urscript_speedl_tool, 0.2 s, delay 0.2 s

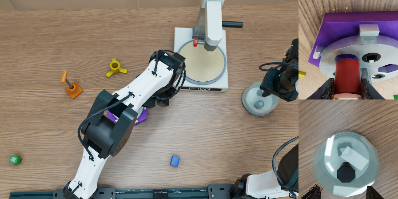R 406 775 310, 11 97 20, 88 0 -47, 43. L -45 838 301, -49 87 1, -6 -2 -100, 25. Camera 903, 1 94 33, 100 -1 0

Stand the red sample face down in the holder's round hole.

speedl(in_tool([0.000, 0.000, 0.000, 0.00, 0.00, 0.00]), a=5) # right
rq_move(129) # right
speedl(in_tool([0.001, 0.004, 0.001, 0.00, 0.00, 0.00]), a=5) # left
rq_move(255) # left
